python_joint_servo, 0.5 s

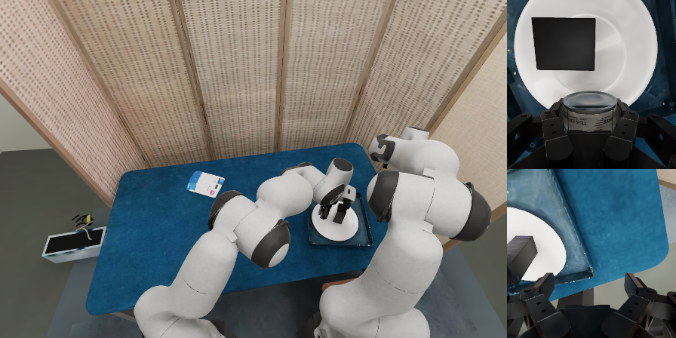R joints -19 20 -13 -112 1 108 -54, 427 -518 161, -37 17 -91, -40 -92 -1, 85. L joints -46 43 -5 -88 5 131 16, 454 -288 78, 0 1 -100, -92 40 1, 56. Camera -86 32 1099, 62 -1 -79, -6 -100 -3
right.servo_j([-0.331, 0.353, -0.223, -1.951, 0.021, 1.878, -0.943])
right.gripper.move(0.085)
left.servo_j([-0.806, 0.753, -0.081, -1.542, 0.080, 2.282, 0.282])
left.gripper.move(0.056)

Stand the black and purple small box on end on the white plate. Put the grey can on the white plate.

right.servo_j([-0.333, 0.348, -0.221, -1.960, 0.014, 1.883, -0.943])
left.servo_j([-0.794, 0.773, -0.095, -1.525, 0.078, 2.289, 0.280])
left.gripper.move(0.042)
